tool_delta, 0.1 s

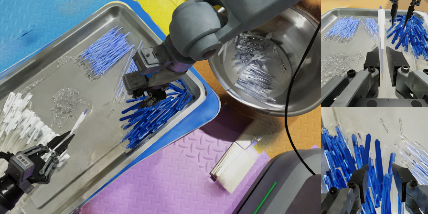R -56 684 191, -42 89 -19, -42 0 91, 33. L -212 633 93, 61 31 73, 77 1 -64, 11. Camera 734, 1 97 25, 100 -1 0

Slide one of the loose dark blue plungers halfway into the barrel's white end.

R498499500500499499501 L500498498501503500489
